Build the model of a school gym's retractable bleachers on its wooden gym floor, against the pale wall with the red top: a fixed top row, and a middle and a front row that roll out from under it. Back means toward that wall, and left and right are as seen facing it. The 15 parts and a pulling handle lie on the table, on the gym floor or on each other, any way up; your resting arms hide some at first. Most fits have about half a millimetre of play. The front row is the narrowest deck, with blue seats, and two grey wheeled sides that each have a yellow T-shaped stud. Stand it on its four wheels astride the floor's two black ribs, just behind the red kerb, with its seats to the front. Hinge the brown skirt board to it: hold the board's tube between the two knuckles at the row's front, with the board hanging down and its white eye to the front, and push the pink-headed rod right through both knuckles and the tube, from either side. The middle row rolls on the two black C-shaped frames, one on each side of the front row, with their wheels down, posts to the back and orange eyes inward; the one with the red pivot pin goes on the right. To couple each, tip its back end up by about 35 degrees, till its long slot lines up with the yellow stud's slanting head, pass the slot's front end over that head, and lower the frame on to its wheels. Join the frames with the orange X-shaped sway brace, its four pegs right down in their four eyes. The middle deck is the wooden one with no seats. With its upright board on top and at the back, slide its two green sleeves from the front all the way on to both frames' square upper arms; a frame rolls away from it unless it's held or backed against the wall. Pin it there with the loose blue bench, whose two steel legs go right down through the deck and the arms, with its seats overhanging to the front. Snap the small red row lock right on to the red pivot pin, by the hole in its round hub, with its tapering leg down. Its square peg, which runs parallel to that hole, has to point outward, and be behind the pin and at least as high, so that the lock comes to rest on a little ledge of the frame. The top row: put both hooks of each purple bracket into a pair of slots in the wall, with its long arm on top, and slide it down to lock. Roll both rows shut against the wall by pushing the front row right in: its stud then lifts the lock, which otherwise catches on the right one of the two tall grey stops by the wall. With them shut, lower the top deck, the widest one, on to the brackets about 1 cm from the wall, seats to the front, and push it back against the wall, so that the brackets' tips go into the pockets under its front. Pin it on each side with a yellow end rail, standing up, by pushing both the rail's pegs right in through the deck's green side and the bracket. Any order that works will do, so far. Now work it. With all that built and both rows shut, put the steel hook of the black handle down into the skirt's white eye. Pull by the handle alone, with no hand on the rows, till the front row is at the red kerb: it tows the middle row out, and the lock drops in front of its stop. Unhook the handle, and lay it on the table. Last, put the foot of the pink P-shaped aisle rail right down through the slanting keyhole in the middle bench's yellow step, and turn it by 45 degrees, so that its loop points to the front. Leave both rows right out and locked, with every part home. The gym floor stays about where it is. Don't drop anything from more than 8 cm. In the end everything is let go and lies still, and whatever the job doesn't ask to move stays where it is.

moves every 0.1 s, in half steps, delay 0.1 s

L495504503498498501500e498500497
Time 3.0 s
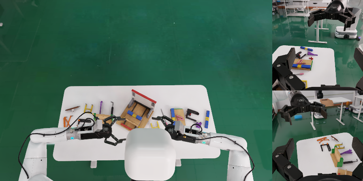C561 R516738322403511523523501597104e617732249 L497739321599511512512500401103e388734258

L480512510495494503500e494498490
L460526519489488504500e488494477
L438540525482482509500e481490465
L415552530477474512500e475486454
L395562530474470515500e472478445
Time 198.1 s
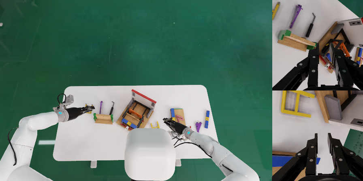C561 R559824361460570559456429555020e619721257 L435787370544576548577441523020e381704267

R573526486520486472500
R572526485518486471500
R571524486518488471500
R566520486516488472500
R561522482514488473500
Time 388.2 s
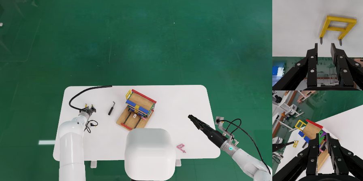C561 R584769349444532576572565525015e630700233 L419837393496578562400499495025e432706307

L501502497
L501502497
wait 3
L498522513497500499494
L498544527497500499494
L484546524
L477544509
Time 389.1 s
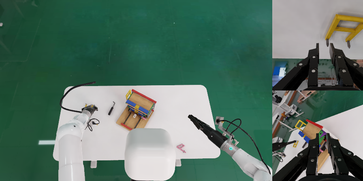C561 R584769349444532576572565525015e630700233 L421843398497579561400500496020e429712304

L480532505
L478522502
L483520499
L487516501
L489514497
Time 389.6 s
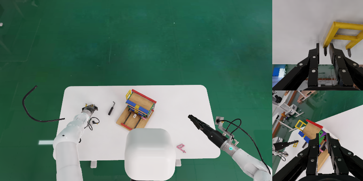C561 R584769349444532576572565525015e630700233 L420847401497579561400499496020e423723299

L491510496
L493504497500498500480
L495504496500498500480
L500504496498502501490
L502504496498502501493
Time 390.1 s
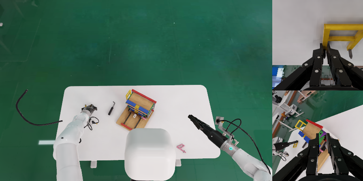C561 R584769349444532576572565525015e630700233 L419848401496579561400499496007e422725298

L495504496499498498493
L495504496500500500493
L495492496
L499480498
L501460502
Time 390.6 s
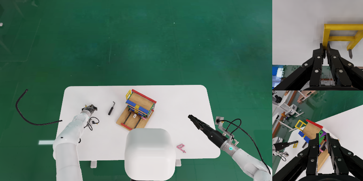C561 R584769349444532576572565525015e630700233 L419848399496580560400500494007e422722299

L503440512
L509448523
L513468525
L512490512
L506494506
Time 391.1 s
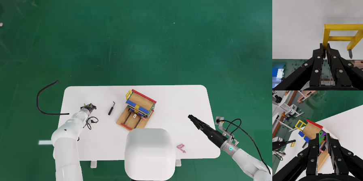C561 R584769349444532576572565525015e630700233 L418841400496579561400499495007e424713303

L507494508
L506492510
L504494507
hold
hold
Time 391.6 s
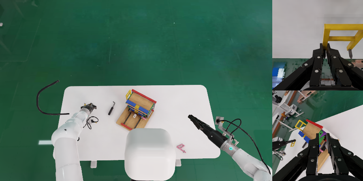C561 R584769349444532576572565525015e630700233 L418841400496579561400499495007e424713303

hold
hold
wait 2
R496500498498502508500 L505498497499498491493
R493500497495502519500 L508494493499498482493
R488504491492504530500 L508484479498494473493
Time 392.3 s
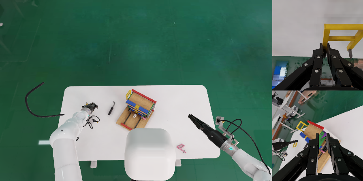C561 R584768350443529577568570523015e630702234 L425839402503579562400505498008e418714300

R480506486491504536500 L513480464496490465493
R472510480489502539500 L530472464496492465493
R471510478489502539500 L532472464498492469493
R468508477489502539500 L539472468498494473493
R468510477489502539500 L543468470498496473493
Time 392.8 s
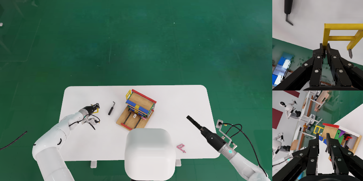C561 R579766346438513577537592514015e627713239 L438829394524575561407536493008e401716289

R468508477490504538500 L546466472499496475493
R464510475490504538500 L543472470497496476493
R466508474489504539500 L546468472497498476493
R467508476489502539500 L545468471497496476493
R468504477489502539500 L548472467497498476493
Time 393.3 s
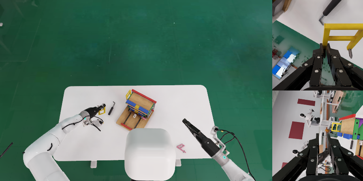C561 R572766341439498579504600505015e623724239 L452819388540569561417556491008e394717282

R465504477490504538500 L548468471498498478493
R467502476491504540500e478552476 L545472471497496479493
R467504476490504541500e476554472 L550470470498496478493
R466514471489504539500 L548468476500496477493e485524467
R466508474489504539500 L548474471498498478493e488528468
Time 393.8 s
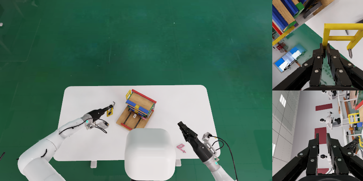C561 R565766336444486582473596499015e618735235 L466810384551560562430571490008e391719276

R468502477490504541500 L549478466497498479493
R471500478490504541500 L553476464497498479493
R469502479490504541500e467546464 L552472469497498479493
R472502480490504541500e464546459 L550472470498500478493
R471512475489504539500 L553472471497502476493
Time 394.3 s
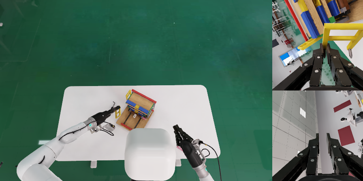C561 R559764332455474585441581493015e611745230 L480799378561548563445583489008e389725270

R471510478489504539500 L557480463495502475493
R484502489494504525500 L539494472495502484493
R488500491494504525500 L539490472497502483493
R489498490492504533500e465528460 L547476474499502479493
R485500490493504532500e463528457 L561474466496504474493
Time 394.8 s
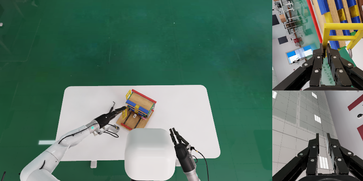C561 R555764329465468588421560490015e605752224 L491792373570537562461592489008e391734264

R488510488493504523500 L565474464496504474493
R493506492495502515500 L560474469498502473493
L563474465498502473493e533558469
L563476465496502474493
Re493502481 L565474464496502474493
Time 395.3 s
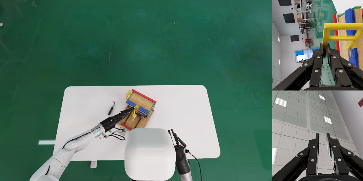C561 R554765328470468590415551490015e600756219 L507782366578519560485598489008e399748257

Re491504477 L564468467498500473493
R496508498 L565468468498500473493
L567468467498500473493
L565466468498500473493
L562466468498498473493
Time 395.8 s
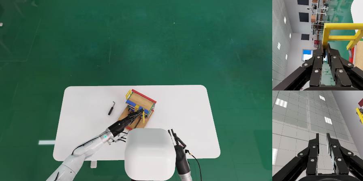C561 R553766328471468590414551490015e599756217 L520773360579502561505599490008e410758251

L561466470498498473493e573550459
Re491502482 L565466468495498473493
Re491502482 L565466468495496473493
R501504497 L561464470495496475493
L555468474493496476493
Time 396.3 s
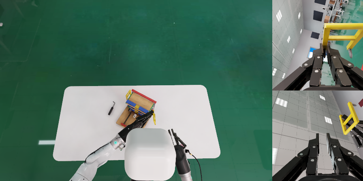C561 R553766328470468590414551490015e598756215 L536763353575485564529595488008e427768241

L538476482496496481493
L531482486495498484493
L528486488495498487493
L525486487496498489493
Re492502486 L520490490497498490493
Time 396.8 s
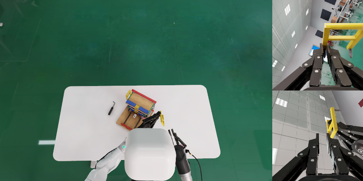C561 R553766328470468590414551490015e598756214 L543759351572479566539591486008e438771236

Re492504486 L515492494498498492493
R499504498 L512494493496498493493
L510496494497500495493
L510494494498500489493
L512494493500500484493
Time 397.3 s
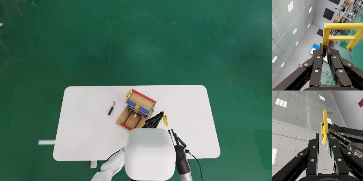C561 R554766328470468590414551490015e597756213 L545757350570476567545588485008e444772233

L512492493500498484493
L507494496499500491493
L503496498
hold
hold
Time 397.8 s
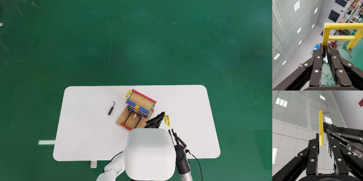C561 R554765328470468590414551490015e597756213 L547756349568471568551585485008e449772233

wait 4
R496494516502498499508
R492490530501498497508
R493486532501500497505
R500488519
R499490514
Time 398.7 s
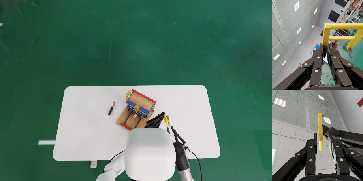C561 R552764333469468590415552489022e598756215 L547756349568471568551585485008e449772233

R499490517
R498490515
R498492515
R498492515
R499490514
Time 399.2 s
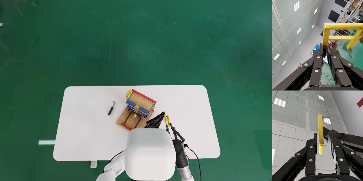C561 R551763336469469590415552489022e598756216 L547756349568471568551585485008e449772233

R498490513
R501492509
R501494506
R502496503502500499478
R503496501502500499478
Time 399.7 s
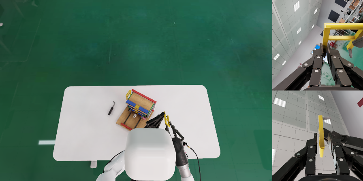C561 R550763338469468590415552489012e599756217 L547756349568471568551585485008e449772233

R502496499502500499488
R499498498500500500493
R500498500500500500493
R500498500500500500493
hold
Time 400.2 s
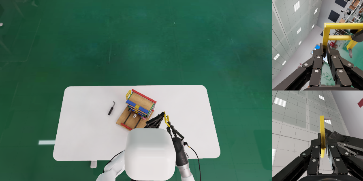C561 R551762338470468590415552490008e599756217 L547756349568471568551584485008e449772233

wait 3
L502502499498500501514
L502502499498500501509
L499502498500500500507
hold
L487504489
L477506477
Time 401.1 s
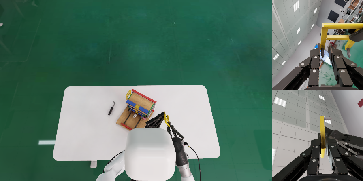C561 R551762338470468590415552490008e599756217 L546756348568471568551584484016e447772231

L462516464
L453522456
R496490493505494492493 L442520462
R493478488508490486493 L436514471499500503500
R507468484511488475493 L432506484504506514500
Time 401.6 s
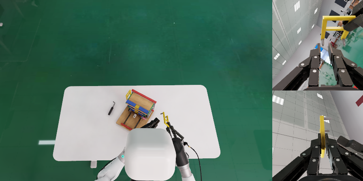C561 R549760336465467588418556488008e602753218 L534759340568471568551585485016e437770226

R515464479513486467493 L433506489510512524500
R525466483513486464493 L428508496516514530500
R529470485512488462493 L427506499516516530500
R524472490512488462493 L426502500515518533500
R516474492512486462493 L427502499515518533500
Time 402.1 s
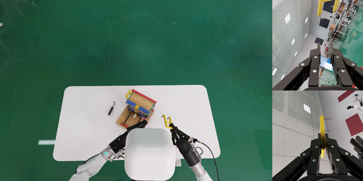C561 R553753331445472579440579486008e614742222 L517760338581482556529595488016e413762233

R507476496515486463493 L427504502514516536500
R501478497516486465493e527458514 L427508502513516537500
R493480497518486464493e521464515 L425506503511514538500
R489490497516486465493 L423506504509512539500
R490492499517486466493 L423504504512512539500
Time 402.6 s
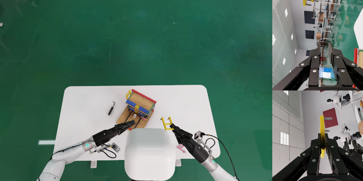C561 R550750329428483567469595491008e621731226 L500762338590504543498600494016e391744243

R491492501519488465493 L423504504512512539500
R491490501520488467493 L422504507512510539500
R494492501520486467493 L424504506512508539500
R499494505522488466493 L424504506513508537500
R502492508522488466493 L425504503512512535500
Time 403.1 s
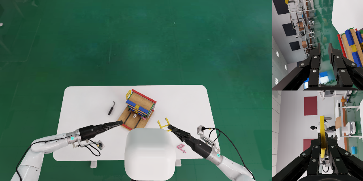C561 R547750328417496556499600506008e625723232 L482765337588531536465594505016e381726250

R503496510520488467493 L424504506511512533500
R504494511523490468493 L426498509513514534500
R504494511524490470493 L430500507512514532500
R504496511523488468493 L432498508512514532500
R504496514524488470493 L434502507511514531500
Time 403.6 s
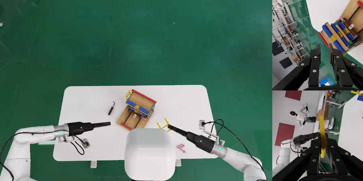C561 R547753329413514546529592526008e627717237 L461770337578556528438576519016e379715257

R503496517524488470493 L435500508511514531500
R500500516524488470493 L436504506511514531500
R499498517526486470493 L436504506513514530500
R499502517525486471493 L438510505510512529500e498462513
R494500517521486473493 L442512504509512527500e496460509
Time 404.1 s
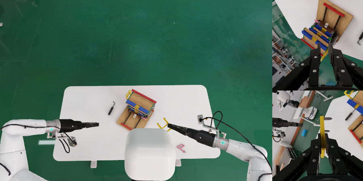C561 R548756331413530540547574547008e627713242 L444774336563573524423555533016e380709263

R494494513514490485493 L458500508509506518500
R495492515512492488493 L467500508506504510500
R494502510511492487493 L469512502503504510500
R493500511511492487493 L470514501501502509500
R494498510510492489493 L479510501501504506500e497480499
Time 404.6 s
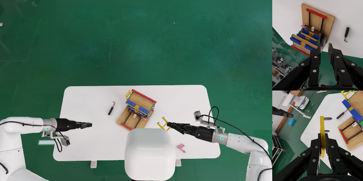C561 R547757333415537537552564556008e626711246 L436776338557578525420546538016e380704263

R494496510508494493493 L484508500501504506500e495478496
R493500509507494491493 L486500508
R493502509508494490493 L492504507
R492500510510492489493 L494512501
R494502510509492488493e499484517 L495516499
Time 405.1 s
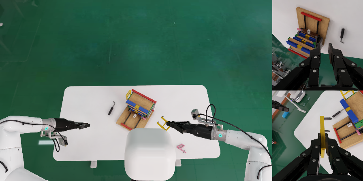C561 R547759334417543534555554564008e626710250 L433779338555580525419543540016e379702263

R492500510507492489493e499482517 L495514499
R496490512507496496493 L497510499e496492493
R495490508 L499504498e497490495
R497498502 L499494505
R497498502 L499496503
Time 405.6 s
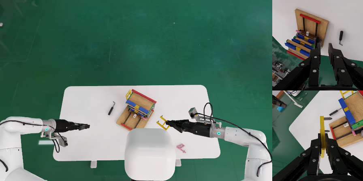C561 R546759335417545534555550567008e625708252 L432781337555580525419544539016e379701263

R497496502
R497496502
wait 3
R498508508508492486493 L499498503
R496516516515484475493 L500498504
R489512521520478472493
R486512520519478470493
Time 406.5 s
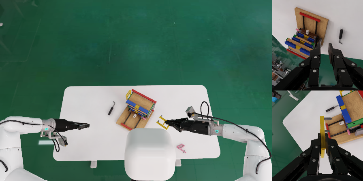C561 R546763338423556530554534577008e623706258 L432780338555579525419544539016e379701263

R486514520518478471493
R488512523518478471493
R489516521515476470493 Le497488495
R488516519515476470493 Le497486495
R489516521515476470493e476462542 L498492508
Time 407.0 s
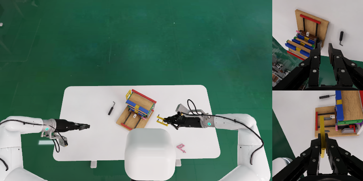C561 R545768342433570525545512588008e618701268 L433780338555580524419544540016e379700263

R492516521515474470493e475460540
R493510527518476471493 L500504496
R492512526515476470493 L501504497
R495518519512476470493
R492518519512474470493
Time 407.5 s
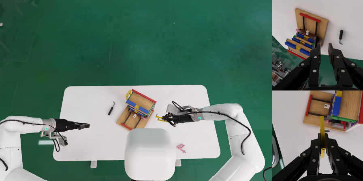C561 R545774347449584521526492596008e611694278 L433780338555580525419544540016e379699263

R494518517512474470493 Le496488493
R497520518512474470493e462462534 Le496486493
R500518519511474468493e459460534 L498494504
R498510524512476470493
R497510525512474470493 L500504496
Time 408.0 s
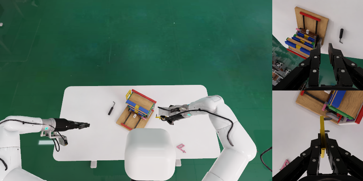C561 R545780352470593521501478598008e601687287 L432780339555579525419543540016e379698263

R500516523509474469493 L500504496
R501514525509474469493
R501512525509474469493e448472526
R501512525509474469493e449470524
R497506530512474470493
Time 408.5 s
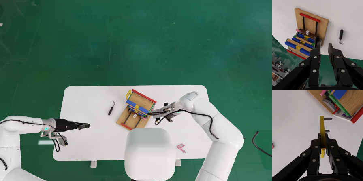C561 R548784358491597524474474593008e589682294 L432780338555580525419544539016e379697263

R493508527512474470493
R493512523509474469493 Le497488495
R487518522508472470493 Le497488495
R482522517506470471493 L499494505
R477532512504470472493
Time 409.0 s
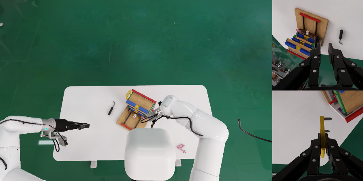C561 R547787364511594532447478582008e574680300 L433779339555579525419543540016e379696263

R473536509504470472493 L500506496
R468542505503470470493e421512517 L501504497
R467544503502470473493e421516512
R472526503502480485493
R479522503502484487493
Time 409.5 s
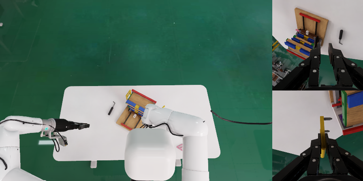C561 R542796366523589539426489567008e559683303 L432780338555580525419544539016e379696263

R485522509502484485493
R484520505500486488493
R483516503501488490493 Le498490497
R491512508503488489493 Le497488495
R489512504502490492493 L499494503
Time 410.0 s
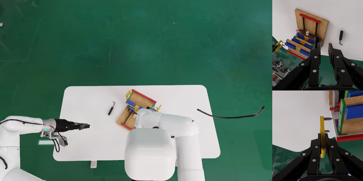C561 R539800368527585544418497557008e551687304 L433780338555580525419544539016e379695263

R490508506502490492493
R489506509504490491493 L498504497
R491506508503490493493 L498504497
R491506505501492495493
R494506506503494493493
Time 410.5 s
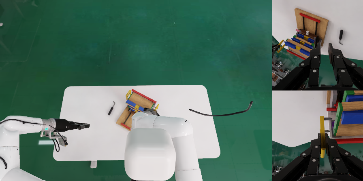C561 R537801370529583548414500552008e547689304 L432780338555580525419544539016e379695262

R496504505502496496493
hold
hold
hold
R499504498
R496506498499502498493
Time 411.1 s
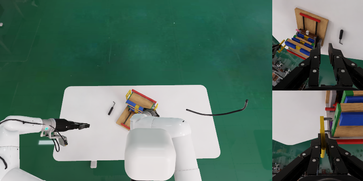C561 R536801371529582549413501550008e545690304 L432780338555580525419544539016e379695262

R496506498
R496502498
hold
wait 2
R500500500
R497500502
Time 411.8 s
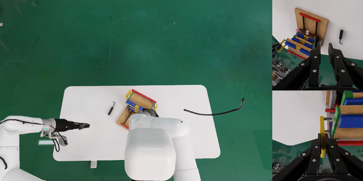C561 R535802371530582549414502551008e544691304 L432780338555580525419544539016e379695262

R494500501
R492500502
R492502502
R492502502
R488502503
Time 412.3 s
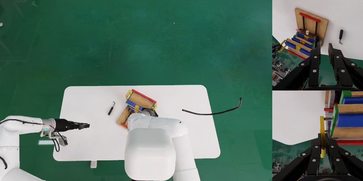C561 R534802371531582549414502551008e542691303 L432780338555580525419544539016e379695262

R484502505
R483502503
R484502505
R484500505
R500500500
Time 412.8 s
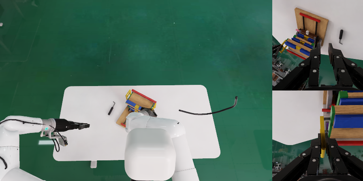C561 R533802372532582548414503551008e540692303 L432780338555580525419544539016e379695262

R500500500500500500493
hold
hold
hold
hold
